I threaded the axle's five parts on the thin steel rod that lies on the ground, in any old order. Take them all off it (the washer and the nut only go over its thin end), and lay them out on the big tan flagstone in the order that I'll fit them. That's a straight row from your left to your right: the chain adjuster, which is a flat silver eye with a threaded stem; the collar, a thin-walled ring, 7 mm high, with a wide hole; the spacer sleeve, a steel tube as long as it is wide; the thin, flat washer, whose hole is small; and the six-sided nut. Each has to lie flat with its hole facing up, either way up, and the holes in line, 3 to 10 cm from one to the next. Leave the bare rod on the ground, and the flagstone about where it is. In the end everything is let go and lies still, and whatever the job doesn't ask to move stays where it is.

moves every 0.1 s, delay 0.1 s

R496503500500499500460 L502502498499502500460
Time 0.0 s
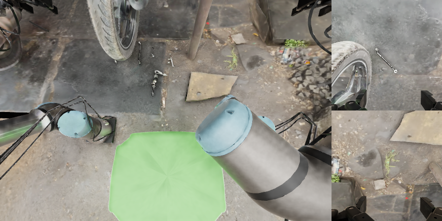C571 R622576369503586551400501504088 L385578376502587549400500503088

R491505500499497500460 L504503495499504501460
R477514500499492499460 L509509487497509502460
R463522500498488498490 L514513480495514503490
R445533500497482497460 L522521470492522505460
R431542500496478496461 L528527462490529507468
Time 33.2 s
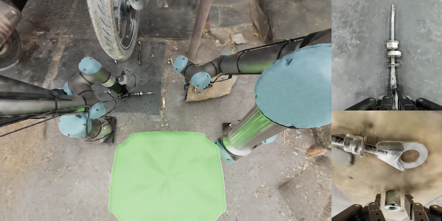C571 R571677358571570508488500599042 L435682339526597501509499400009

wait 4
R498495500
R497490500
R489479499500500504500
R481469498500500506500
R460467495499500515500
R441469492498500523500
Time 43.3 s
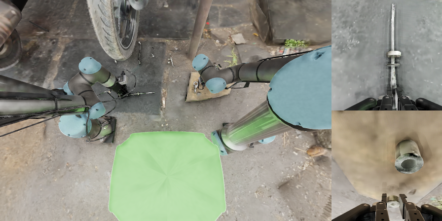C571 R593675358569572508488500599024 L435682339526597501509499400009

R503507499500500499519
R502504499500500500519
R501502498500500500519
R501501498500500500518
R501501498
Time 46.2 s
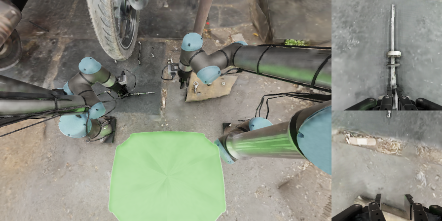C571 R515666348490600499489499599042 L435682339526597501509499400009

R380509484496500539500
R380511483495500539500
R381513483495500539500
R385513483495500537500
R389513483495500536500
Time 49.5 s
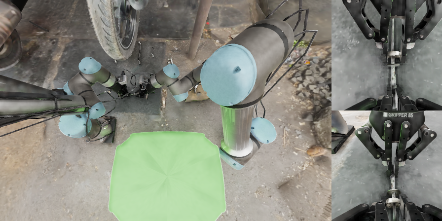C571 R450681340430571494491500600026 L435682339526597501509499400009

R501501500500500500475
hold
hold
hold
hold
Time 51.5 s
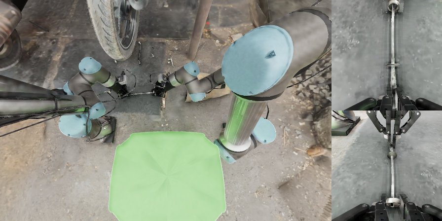C571 R479680343430571493490500600026 L435682339526597501509499400009

R537473503
R525479502
R516486501
R509492501
R504495501
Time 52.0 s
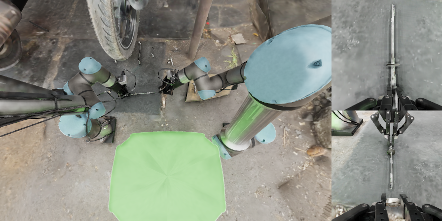C571 R488674344430571493490500600026 L435682339526597501509499400009

R502497501
R501498500
hold
hold
hold
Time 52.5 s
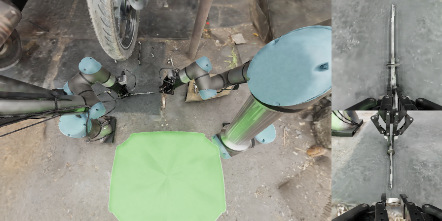C571 R488673344430571493490500600026 L435682339526597501509499400009

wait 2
R505499501500500497490
R510498502500500493490
R525494506501500484490
R539490510503499475490
R552486512504499467490
R562484513505499461490
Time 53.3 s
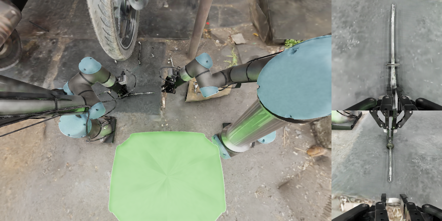C571 R495672345441580494491500600026 L435682339526597501509499400009

R569483514505499457490
R573482514505499454490
R574483514505499454490
R573484515505499454490
R571486515505499456490
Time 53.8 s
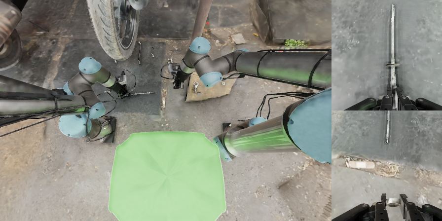C571 R516668349483598498490500599026 L435682339526597501509499400009

R569488515505499457490
R567492515505499458490
R566496514505499459490
R565500514505499459490
R564503515505499459490
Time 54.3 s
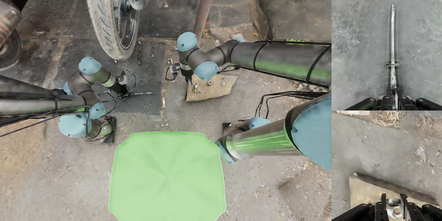C571 R537666353527596503490500599026 L435682339526597501509499400009

R563506515504499460490
R562509515504499460490
R553516513504499466490
R544522511503499471490
R530526508502499480490
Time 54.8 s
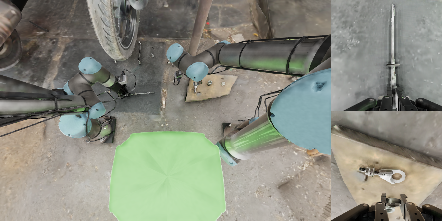C571 R555669358562578507489500599026 L435682339526597501509499400009

R519529504501499487490
R511524502500499492490
R505518501500499496490
R502511500500499498517
R501507500500500499517
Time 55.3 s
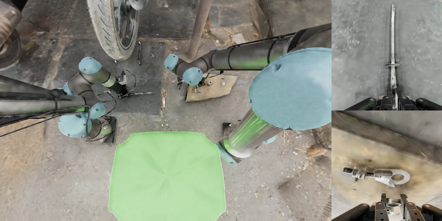C571 R560675359570571508489500599026 L435682339526597501509499400009

R500504500500500499517
R500502500500500500517
R500501500500500500517
hold
hold
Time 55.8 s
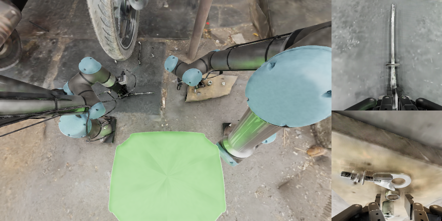C571 R560677359570571508489500599042 L435682339526597501509499400009

hold
R499495500
R498490499
R490479498500500503500
R481468498500500506500
R460467495499500514500
R441468491498500522500
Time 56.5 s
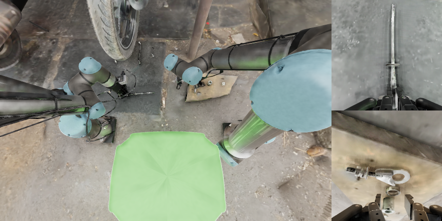C571 R557672358568573508488500599042 L435682339526597501509499400009

R422473488497500530500
R409477486496500536500
R403482485496500539500
R400485485496500541500
R398490484496500541500
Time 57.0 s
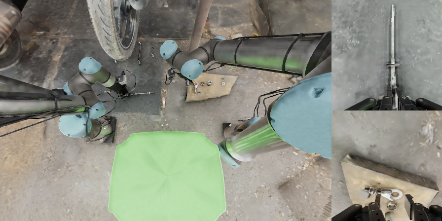C571 R533666354541591504489500599042 L435682339526597501509499400009

R396493484496500542500
R393497484496500543500
R391500483496500545500
R388504482495501546500
R387508481495500547500
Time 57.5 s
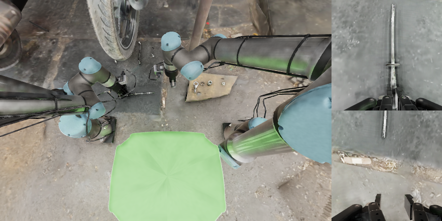C571 R504665350501600501489500599042 L435682339526597501509499400009

R385511481495501547500
R384513480495500548500
R388514480495500546500
R392515480495500545500
R413513483496500537500
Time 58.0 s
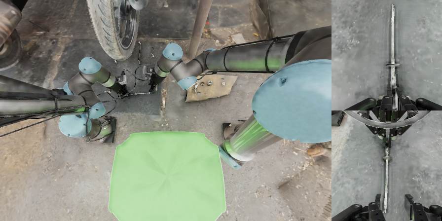C571 R466670344450586496491499600042 L435682339526597501509499400009

R432510486496500529500
R457507489497500519500
R475504493498500511500
R486501497499500506500
R493500499
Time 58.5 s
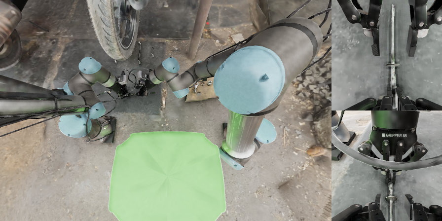C571 R450673341431572494491500600042 L435682339526597501509499400009

R496499500
R498499500
hold
hold
hold
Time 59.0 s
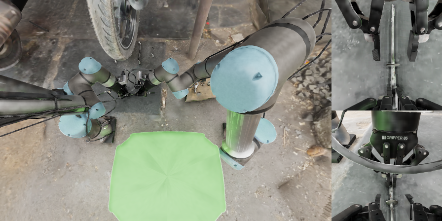C571 R449673340430571493491500600042 L435682339526597501509499400009

hold
R499503500
R497507500
R493515500
R490522500
R490524500
R490524500
R493519500
R495514500
